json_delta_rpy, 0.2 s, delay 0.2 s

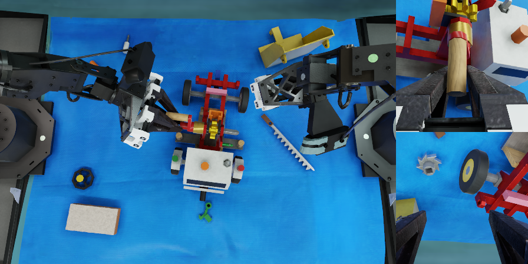R 73 -141 136, 21 20 -96, -30 94 12, 59. L 4 54 132, -27 -84 -47, -92 9 37, 13. Camera -136 20 657, 23 -1 -97, 1 -100 1

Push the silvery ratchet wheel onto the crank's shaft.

{"right": {"position": {"x": 3.0, "y": -3.8, "z": -8.5}, "rotation": {"roll": -1.0, "pitch": -0.2, "yaw": 1.2}, "grip": 0.96}, "left": {"grip": 0.00}}
